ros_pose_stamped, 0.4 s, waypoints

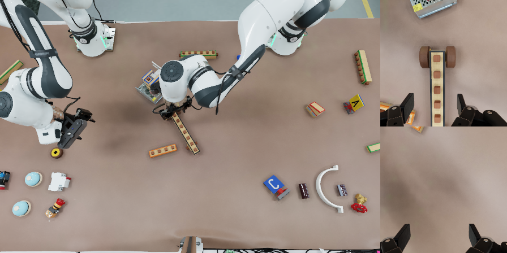R 543 -416 150, -14 21 -97, 76 -61 -24, 86. L 462 -43 122, -5 -3 -100, -51 86 0, 66. Camera 861 37 1038, -35 -2 -94, -1 100 -2
right_pose: {position: {x: 0.5434, y: -0.4164, z: 0.1505}, orientation: {x: -0.896, y: -0.426, z: 0.019, w: 0.126}}
right_gripper: {position: 0.0863}
left_pose: {position: {x: 0.4618, y: -0.0435, z: 0.1223}, orientation: {x: 0.263, y: -0.964, z: 0.008, w: 0.026}}
left_gripper: {position: 0.0658}

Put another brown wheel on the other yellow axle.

right_pose: {position: {x: 0.5906, y: -0.5519, z: 0.0908}, orientation: {x: -0.980, y: -0.197, z: 0.016, w: 0.034}}
right_gripper: {position: 0.0861}
left_pose: {position: {x: 0.5044, y: -0.0193, z: 0.1318}, orientation: {x: 0.260, y: -0.953, z: -0.043, w: -0.152}}
left_gripper: {position: 0.0653}
